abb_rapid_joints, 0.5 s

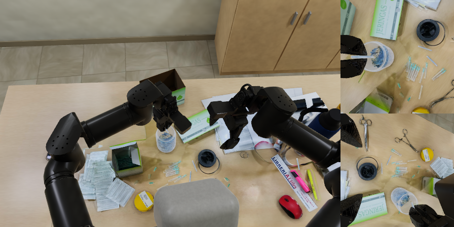R joints -82 -48 73 -108 -16 38 84, 441 -112 237, -13 36 -93, 94 34 0, 92. L joints -88 30 -90 -86 -6 8 -86, 509 77 168, -1 -1 -100, -64 77 0, 4. Camera 2 36 1196, 49 2 -87, 2 -100 -1
T_ROB_R: MoveAbsJ [-82.1,-48.4,73.4,-108.0,-16.0,38.4,83.9], vmax, fine, tool0;
T_ROB_R: g_MoveTo 91.9;
T_ROB_L: MoveAbsJ [-87.9,29.6,-90.4,-85.9,-5.8,8.3,-86.2], vmax, fine, tool0;
T_ROB_L: g_MoveTo 4.2;

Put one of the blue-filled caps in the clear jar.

T_ROB_R: g_MoveTo 92.4;
T_ROB_L: MoveAbsJ [-86.5,29.1,-91.2,-85.1,-6.5,8.1,-84.6], vmax, fine, tool0;
T_ROB_L: g_MoveTo 0.0;
